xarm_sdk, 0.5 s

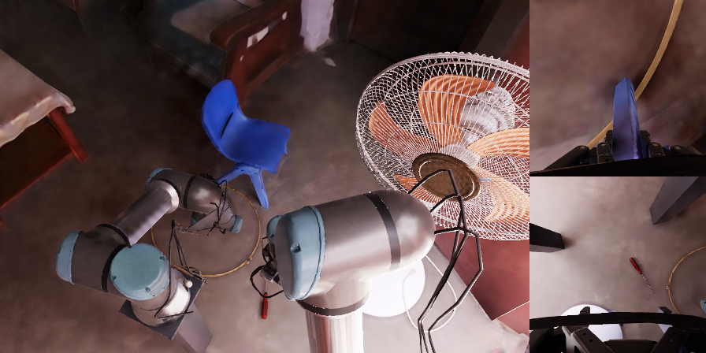R 244 44 527, 4 -7 -100, 24 97 -6, 88. L 665 574 62, 61 21 -77, 37 78 51, 38. Camera -142 -61 1676, 49 23 -84, 42 -91 0
right.set_servo_cartesian([244.2, 43.7, 527.3, -176.7, 3.4, 166.2])
right.set_gripper_position(850)
left.set_servo_cartesian([665.3, 573.9, 62.1, 146.5, 23.4, 139.9])
left.set_gripper_position(366)

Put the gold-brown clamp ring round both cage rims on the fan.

right.set_servo_cartesian([148.9, 19.2, 426.3, -171.8, -2.0, 164.9])
left.set_gripper_position(247)
